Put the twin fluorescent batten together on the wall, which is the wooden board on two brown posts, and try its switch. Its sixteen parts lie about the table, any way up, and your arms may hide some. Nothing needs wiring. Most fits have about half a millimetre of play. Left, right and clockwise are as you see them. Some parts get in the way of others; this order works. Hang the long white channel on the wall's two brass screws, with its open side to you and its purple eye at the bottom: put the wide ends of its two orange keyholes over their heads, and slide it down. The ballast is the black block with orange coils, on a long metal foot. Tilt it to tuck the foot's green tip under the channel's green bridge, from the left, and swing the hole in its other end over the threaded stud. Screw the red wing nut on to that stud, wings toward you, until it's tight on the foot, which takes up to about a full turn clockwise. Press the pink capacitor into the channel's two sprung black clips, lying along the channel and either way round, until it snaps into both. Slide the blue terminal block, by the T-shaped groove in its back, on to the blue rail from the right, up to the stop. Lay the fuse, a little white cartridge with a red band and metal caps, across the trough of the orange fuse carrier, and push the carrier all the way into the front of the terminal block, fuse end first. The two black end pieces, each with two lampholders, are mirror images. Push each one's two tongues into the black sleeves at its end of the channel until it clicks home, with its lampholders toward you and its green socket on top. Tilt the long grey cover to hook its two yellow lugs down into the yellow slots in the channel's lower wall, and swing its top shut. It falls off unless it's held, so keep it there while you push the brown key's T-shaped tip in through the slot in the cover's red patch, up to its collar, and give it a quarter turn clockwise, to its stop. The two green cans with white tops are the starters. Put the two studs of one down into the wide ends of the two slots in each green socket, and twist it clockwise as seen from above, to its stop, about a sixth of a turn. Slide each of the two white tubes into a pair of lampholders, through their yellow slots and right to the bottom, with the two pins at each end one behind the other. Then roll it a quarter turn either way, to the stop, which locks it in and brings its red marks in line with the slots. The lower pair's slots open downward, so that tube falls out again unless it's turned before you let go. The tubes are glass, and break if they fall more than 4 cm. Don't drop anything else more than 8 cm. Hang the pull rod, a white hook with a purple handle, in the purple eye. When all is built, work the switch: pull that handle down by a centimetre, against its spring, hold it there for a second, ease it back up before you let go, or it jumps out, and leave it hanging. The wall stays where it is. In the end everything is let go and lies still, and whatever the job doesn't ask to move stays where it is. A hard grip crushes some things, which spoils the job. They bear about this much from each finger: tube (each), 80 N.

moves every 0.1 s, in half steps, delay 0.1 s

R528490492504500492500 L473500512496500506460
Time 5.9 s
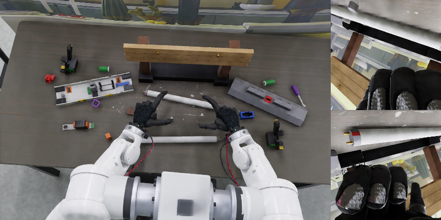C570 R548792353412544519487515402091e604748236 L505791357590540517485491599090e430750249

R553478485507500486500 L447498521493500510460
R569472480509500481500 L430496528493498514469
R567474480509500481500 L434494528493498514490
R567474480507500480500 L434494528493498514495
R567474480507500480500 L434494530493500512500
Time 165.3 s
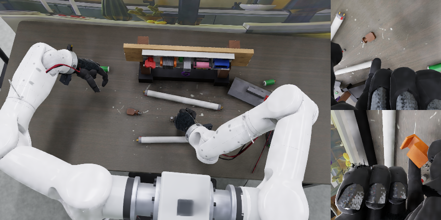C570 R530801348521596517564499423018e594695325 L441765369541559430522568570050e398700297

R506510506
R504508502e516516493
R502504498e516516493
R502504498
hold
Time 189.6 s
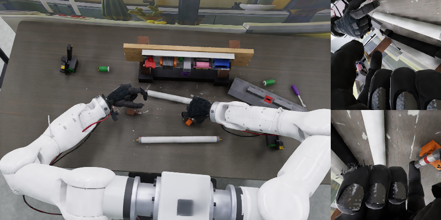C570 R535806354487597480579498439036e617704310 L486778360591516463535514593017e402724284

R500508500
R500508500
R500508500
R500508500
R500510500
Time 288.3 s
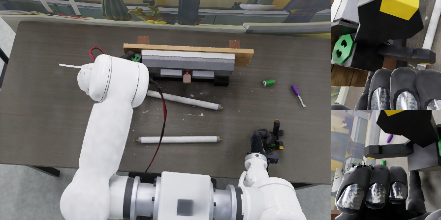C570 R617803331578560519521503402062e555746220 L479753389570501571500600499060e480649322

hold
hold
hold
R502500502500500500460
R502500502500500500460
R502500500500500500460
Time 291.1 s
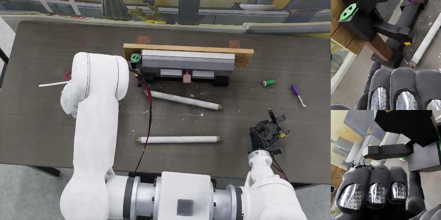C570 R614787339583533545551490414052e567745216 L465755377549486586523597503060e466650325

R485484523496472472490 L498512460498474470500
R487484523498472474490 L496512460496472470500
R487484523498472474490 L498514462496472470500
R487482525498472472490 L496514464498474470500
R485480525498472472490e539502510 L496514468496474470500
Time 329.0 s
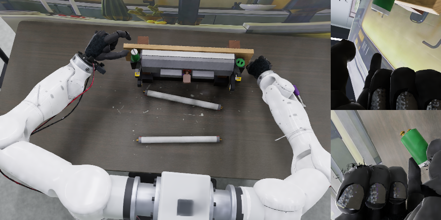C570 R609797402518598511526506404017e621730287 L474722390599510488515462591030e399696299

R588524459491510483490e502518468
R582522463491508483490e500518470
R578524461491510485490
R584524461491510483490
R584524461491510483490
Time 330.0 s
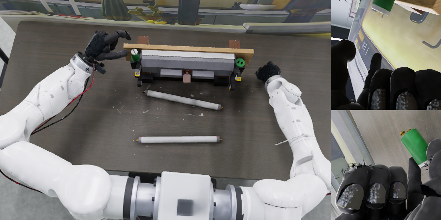C570 R619800398525597506523500403017e621733282 L474722390599510488515462591030e399696299

R504500498
hold
hold
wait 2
R492456504499502514490
R483414511498504528490
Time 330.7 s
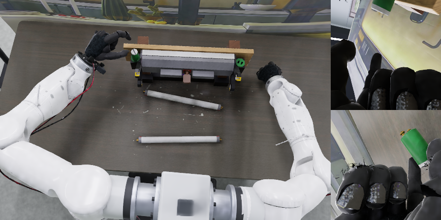C570 R619799397523597505522499402017e621733282 L474722390599510488515462591030e399696299

R483384521502506534490
R481382521502504534490
R481384519500504534490
R481382519500506534490
R479388517498506534490
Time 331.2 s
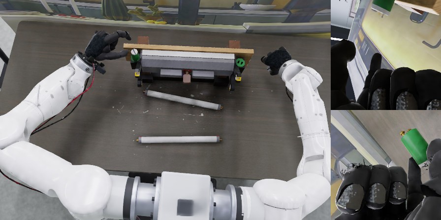C570 R613771400490599501517503401017e624728284 L474722390599510488515462591030e399696299

R477394515498506534490
R473402514498508534490
R473410510496508534490
R470418506494508536490
R470424504494508536490
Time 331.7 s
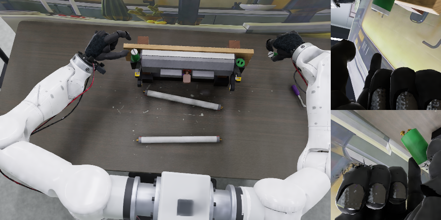C570 R606748402459591497510502400017e623726288 L474722390599510488515462591030e399696299

R470430500494508534490
R468432500494508534490
R466436498494508534490
R464438496494506536490
R461444492494506536490
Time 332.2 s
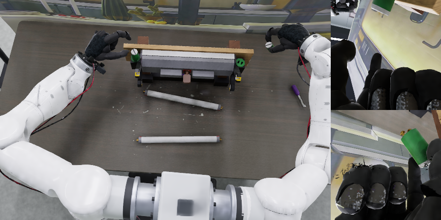C570 R599734401435576495503497400017e622725291 L474722390599510488515462591030e399696299

R461446492494506536490
R457458485496504536490
R455470481498506536490
R450492473500508534490
R452504471504506530490
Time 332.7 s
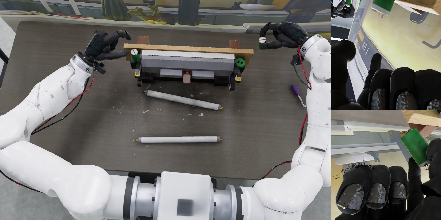C570 R588723397414550498499494400017e619730289 L474722390599510488515462591030e399696299

R460510474503504522490
R471510480503504518490
R475508481503504514490
R479510483503504512490
R481506487503502510490
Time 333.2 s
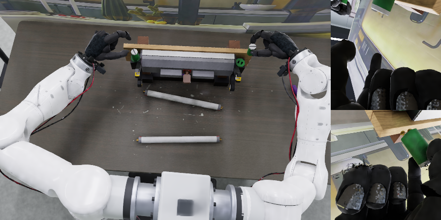C570 R580725391406535503496497400017e616739280 L474722390599510488515462591030e399696299

R485506491500502508490
R488504493500502508490
R488504493502502508490
R485506491502502508490
R488504493500502506490
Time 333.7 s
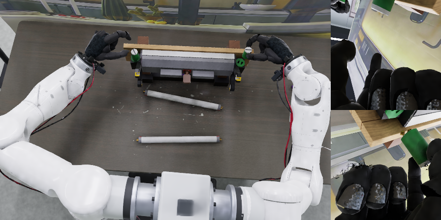C570 R577726389404529504495498400017e614742277 L474722390599510488515462591030e399696299

R494502496
hold
hold
hold
R498510502
R498520502
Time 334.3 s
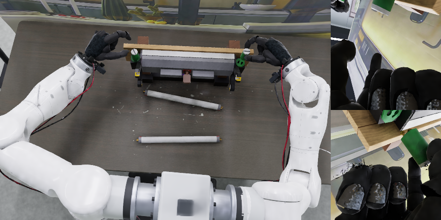C570 R576727388404528505494498400017e613743275 L474722390599510488515462591030e399696299

R498526502
R498518500
R498514500
R498514500
R498518502
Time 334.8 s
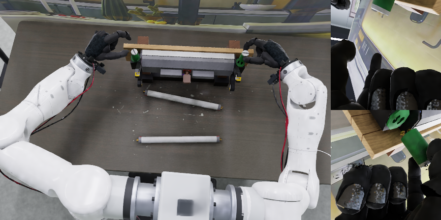C570 R576731389404527505494498400017e612744274 L474722390599510488515462591030e399696299

R498518502
R498518502
R498510500
R498506500
hold
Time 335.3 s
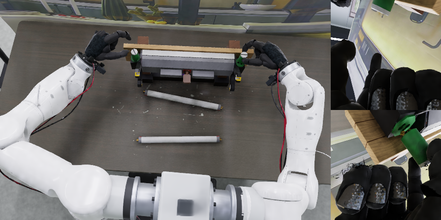C570 R575734389404527505494498400017e611745274 L474722390599510488515462591030e399696299

hold
R498506500
R498508500
R500510498498500502490
R500512498
R500512500
R500510500
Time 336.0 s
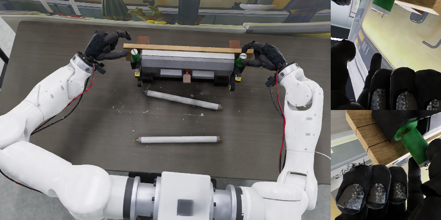C570 R575736389404527505494497400017e611745273 L474722390599510488515462591030e399696299

R500510500502500502490
R498512500
R500508500
R500508500
R500508500
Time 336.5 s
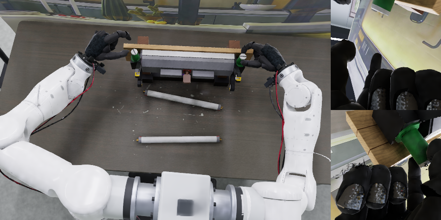C570 R575737389403525506494499400017e609746272 L474722390599510488515462591030e399696299

R500508500
R500508500
R500508500
R500508500
R500508500
R502506500498512500490
R502506500498524502490
R498506496498528502490
R498504494498528502490
R496504494498528500490
R496504494498526500490
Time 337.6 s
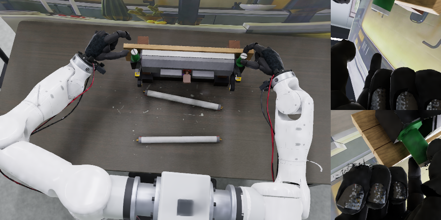C570 R576737390407524527472498404017e606749266 L474722390599510488515462591030e399696299

R494504494498526502490
R494504496498528502490
R494504496498528502490
R494504496498526502490
R494504496498526500490
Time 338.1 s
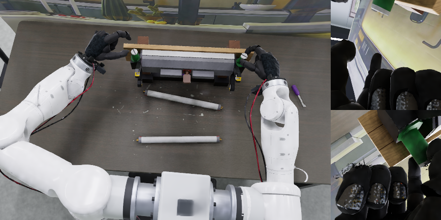C570 R576737389417524550448497415017e598753260 L474722390599510488515462591030e399696299

R492504496498526500490
R492504496498526502490
R494506496498526502490
R494504498498528502490
R494504498498528502490
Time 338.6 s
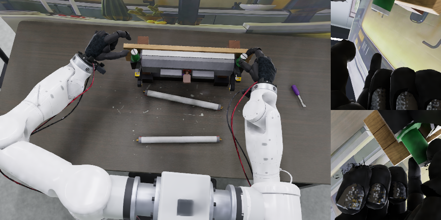C570 R576737389432524569428497431017e590756259 L474722390599510488515462591030e399696299

R494504498498528502490
R494504498498526502490
R494506500498526502490
R494506500498528502490e417508511
R494506502498528502490e403504512
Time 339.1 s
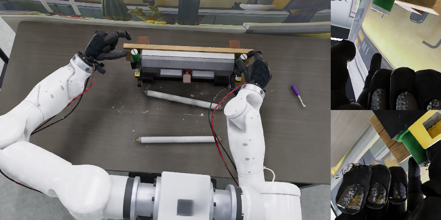C570 R576737388452524584413496451017e579758261 L474722390599510488515462591030e399696299

R496506500496528504490
R496506500496526502490
R496506502498522502490e419490511
R496506502500512502490e436492502
R496506500
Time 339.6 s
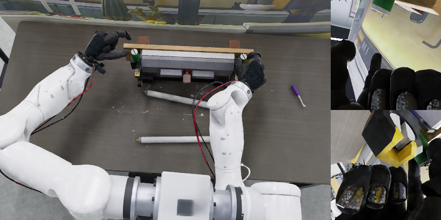C570 R576737388472525593404495472017e561758264 L474722390599510488515462591030e399696299

R498506500
R498506500
R498506500
R498506500
R498506500
R498506500
R498504500498500500519
R498504500498500500519
R498504502498500500514
